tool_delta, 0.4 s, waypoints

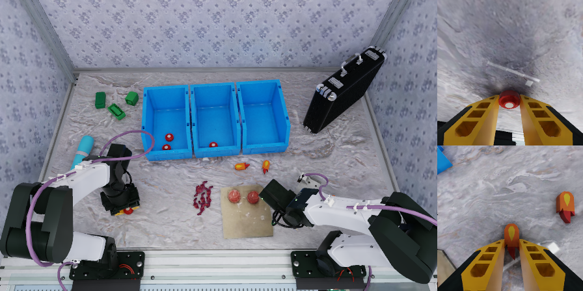R 244 920 345, 30 82 49, 86 -1 -52, 21. L -280 921 329, 3 100 -7, 93 0 37, 29. Camera 934, 0 86 52, 100 0 0

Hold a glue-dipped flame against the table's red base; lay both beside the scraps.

R525491454501498498479 L499503462500499494471
